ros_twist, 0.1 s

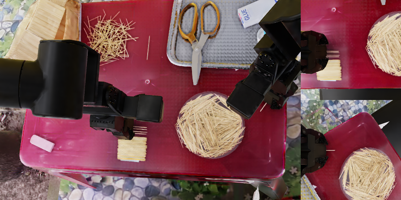R 398 -208 15, -13 9 -99, 56 83 0, 0. L 332 101 19, 0 -1 -100, -100 6 0, 0. Camera 151 -197 875, 26 27 -93, 8 -96 -26

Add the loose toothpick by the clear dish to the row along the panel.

right_twist: {linear: {x: 0.000, y: 0.000, z: 0.000}, angular: {x: 0.00, y: 0.00, z: 0.00}}
right_gripper: {position: 0.000}
left_twist: {linear: {x: 0.000, y: 0.000, z: 0.000}, angular: {x: 0.00, y: 0.00, z: 0.00}}
left_gripper: {position: 0.000}
